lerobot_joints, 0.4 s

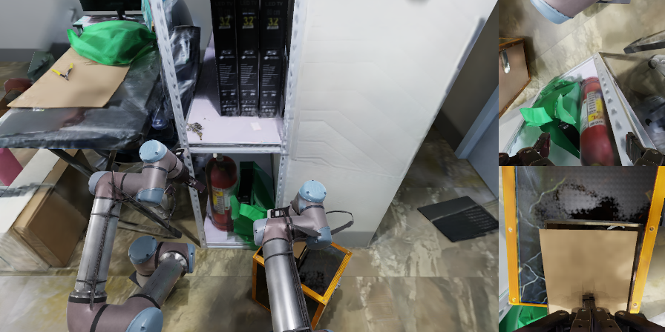R joints -50 -66 -115 -81 101 -52, 327 -141 497, -2 24 -97, -100 -6 0, 0. L joints -60 -35 -115 -97 77 28, 258 239 600, 44 0 -90, 0 100 0, 87. Camera -258 -392 1472, 59 41 -70, 58 -82 0
{"right_j1.pos": -49.7, "right_j2.pos": -66.2, "right_j3.pos": -114.9, "right_j4.pos": -80.7, "right_j5.pos": 101.2, "right_j6.pos": -52.1, "right_grip.pos": 0, "left_j1.pos": -59.8, "left_j2.pos": -35.2, "left_j3.pos": -115.1, "left_j4.pos": -96.8, "left_j5.pos": 77.5, "left_j6.pos": 28.2, "left_grip.pos": 100}

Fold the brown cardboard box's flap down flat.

{"right_j1.pos": -52.1, "right_j2.pos": -65.7, "right_j3.pos": -112.3, "right_j4.pos": -83.5, "right_j5.pos": 102.7, "right_j6.pos": -54.3, "right_grip.pos": 46, "left_j1.pos": -59.8, "left_j2.pos": -35.2, "left_j3.pos": -115.1, "left_j4.pos": -96.8, "left_j5.pos": 77.5, "left_j6.pos": 28.2, "left_grip.pos": 100}
